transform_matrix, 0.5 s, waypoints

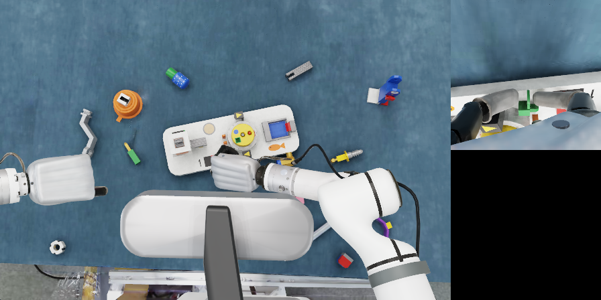R 335 27 31, 27 2 -96, -8 100 0, 15, tips 0 96 120, -16 111 149, -14 79 81, -30 80 71, -46 83 61. L 252 314 222, -24 -5 -97, 21 -98 0, 25, tips 0 91 123, 20 116 146, 18 80 82, 34 81 71, 54 79 71. Camera 199 41 1120, 15 0 -99, 1 -100 0
right matrix: -0.959 -0.078 0.273 0.335 -0.074 0.997 0.024 0.027 -0.274 0.003 -0.962 0.031; gripper: 0.015; thumb: 0.000 0.096 0.120; index: -0.016 0.111 0.149; middle: -0.014 0.079 0.081; ring: -0.030 0.080 0.071; little: -0.046 0.083 0.061
left matrix: 0.947 0.209 -0.242 0.252 0.202 -0.978 -0.053 0.314 -0.248 0.001 -0.969 0.222; gripper: 0.025; thumb: 0.000 0.091 0.123; index: 0.020 0.116 0.146; middle: 0.018 0.080 0.082; ring: 0.034 0.081 0.071; little: 0.054 0.079 0.071

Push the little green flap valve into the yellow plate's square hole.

right matrix: -0.959 -0.080 0.271 0.335 -0.076 0.997 0.025 0.028 -0.272 0.003 -0.962 0.031; gripper: 0.000; thumb: 0.001 0.099 0.114; index: -0.016 0.104 0.146
left matrix: 0.947 0.209 -0.243 0.252 0.202 -0.978 -0.053 0.314 -0.248 0.001 -0.969 0.222; gripper: 0.030; index: 0.021 0.116 0.146
